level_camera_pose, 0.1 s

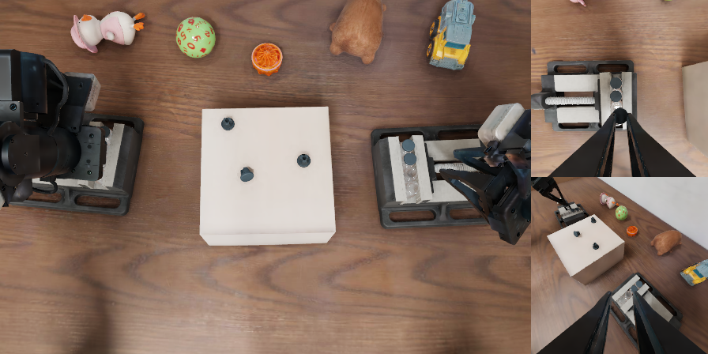R 218 508 156, -60 62 51, 65 0 76, 27. L -246 603 210, 5 94 35, 99 -1 -11, 15. Camera 712, -1 96 27, 100 1 0
R554627289440562551565500576027 L438651302505594535599499489015

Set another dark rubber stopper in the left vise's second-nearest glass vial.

L437653301504595532600499491011
